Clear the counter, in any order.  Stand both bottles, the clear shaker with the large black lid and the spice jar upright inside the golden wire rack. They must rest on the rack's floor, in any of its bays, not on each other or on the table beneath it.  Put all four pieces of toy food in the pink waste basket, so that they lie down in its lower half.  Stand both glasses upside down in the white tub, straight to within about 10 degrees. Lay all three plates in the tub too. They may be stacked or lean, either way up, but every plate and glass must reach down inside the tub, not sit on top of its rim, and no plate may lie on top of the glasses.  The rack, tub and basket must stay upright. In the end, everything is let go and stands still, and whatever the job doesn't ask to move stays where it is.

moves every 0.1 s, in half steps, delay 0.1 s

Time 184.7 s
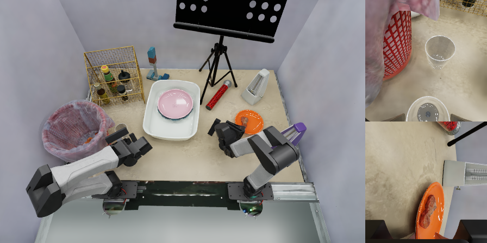C561 R577730364543545578532411534031 L434725331461570560584499555073

R500518496492496498500
R500518496492496498500
R500518496492496498500
R500518496492496498500
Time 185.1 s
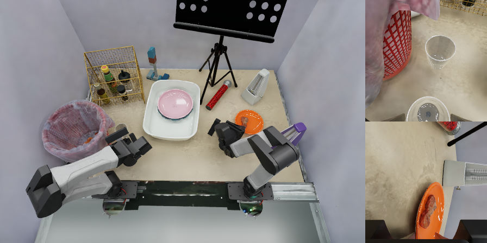C561 R577730364543545578532411534031 L434725331461570560584500555073

R500518496492496498500
R500516496494496500500
R500510496
R502508496
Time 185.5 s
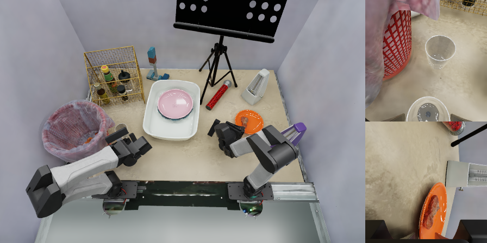C561 R577732364542547578531412536031 L434725331461570560584499555073

R502506496
R504506496
R502504496
R502504496
R502504496
R502504498
R502504496
R502504496
R502504496
R502504496
R505500510
R505496520502500500500
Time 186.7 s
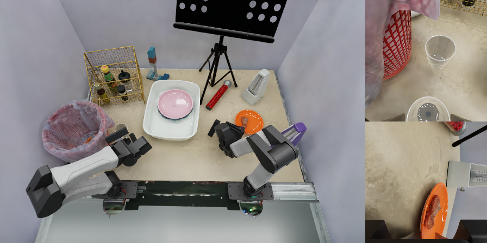C561 R577732364542547578531412537031 L434725331461570560584499555073

R503496522
R499492526
R500488530504498502500
R500486532506498504500
